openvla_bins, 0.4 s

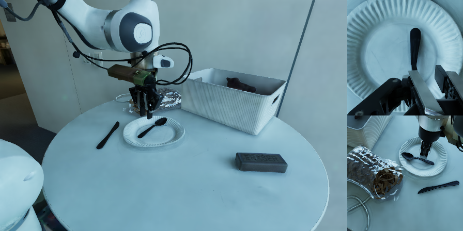R -98 -5 642, -5 88 47, -83 -30 48, 30. Camera 354, 3 -90 -44

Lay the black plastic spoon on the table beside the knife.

130 128 128 128 129 129 86
